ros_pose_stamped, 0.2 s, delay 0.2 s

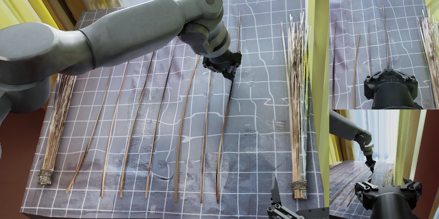R 300 -218 177, 96 15 -25, 16 -99 2, 102. L 633 -52 14, 19 -10 -98, -11 -99 8, 2. Camera -8 -197 869, 52 30 -80, 14 -96 -26
right_pose: {position: {x: 0.2998, y: -0.2183, z: 0.1766}, orientation: {x: -0.787, y: -0.067, z: -0.612, w: 0.041}}
right_gripper: {position: 0.1018}
left_pose: {position: {x: 0.6331, y: -0.0519, z: 0.0143}, orientation: {x: 0.993, y: -0.053, z: 0.099, w: 0.043}}
left_gripper: {position: 0.0023}

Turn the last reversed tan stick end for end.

left_pose: {position: {x: 0.6339, y: -0.0504, z: 0.0132}, orientation: {x: 0.993, y: -0.054, z: 0.099, w: 0.044}}
left_gripper: {position: 0.0259}
